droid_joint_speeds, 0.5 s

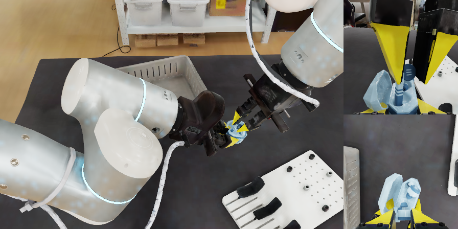R joints -1 -66 42 62 119 168 -73, 498 -102 189, 8 39 -92, -87 -42 -25, 15. L joints -1 -52 -14 129 -23 99 97, 501 -91 141, 14 -80 -58, -98 -17 0, 23. Camera 101 47 681, 66 0 -75, -1 -100 -1

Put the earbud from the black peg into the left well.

[-0.01, -0.02, -0.01, 0.01, -0.01, -0.03, 0.01, 1.00, 0.00, 0.00, 0.00, 0.00, 0.00, 0.00, 0.00, 1.00]
